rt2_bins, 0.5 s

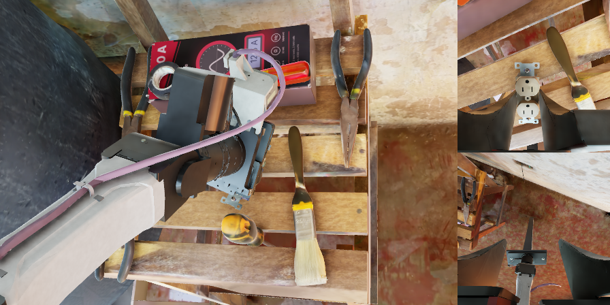R 271 -349 315, 44 0 -90, -1 -100 -1, 87. L 235 128 27, 30 -28 -91, -66 -75 1, 33. Camera 6 12 685, 37 19 -91, -25 -92 -29

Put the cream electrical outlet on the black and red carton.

0 128 128 128 128 128 128 0 152 123 180 127 126 61 255
